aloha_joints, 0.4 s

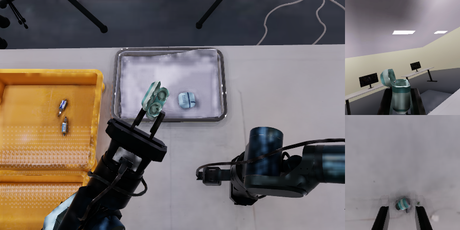R joints -74 -56 92 -103 123 -56 83, 272 -185 37, 0 0 -100, 100 -10 0, 35. L joints -19 30 -40 -105 37 -39 130, 354 29 335, 72 -50 48, -42 -87 -27, 22. Camera 131 -6 860, 39 -1 -92, -1 -100 0
[-0.332, 0.520, -0.700, -1.828, 0.641, -0.686, 2.272, 0.45, -1.295, -0.983, 1.602, -1.795, 2.141, -0.971, 1.448, 0.73]

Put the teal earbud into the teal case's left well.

[-0.171, 0.356, -0.682, -1.855, 0.934, -0.579, 2.262, 0.00, -1.295, -0.983, 1.602, -1.795, 2.141, -0.971, 1.448, 0.75]
